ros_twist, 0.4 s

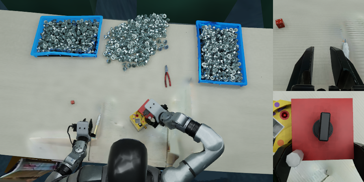R 281 -74 111, 33 38 -86, 77 -64 1, 72. L 239 230 40, 88 -1 -47, -2 -100 -3, 23. Camera 42 -8 1158, 31 1 -95, 7 -100 1

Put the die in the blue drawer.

right_twist: {linear: {x: 0.000, y: 0.000, z: 0.000}, angular: {x: 0.00, y: 0.00, z: 0.00}}
right_gripper: {position: 0.031}
left_twist: {linear: {x: 0.069, y: 0.096, z: 0.008}, angular: {x: -0.01, y: 0.03, z: 0.41}}
left_gripper: {position: 0.035}
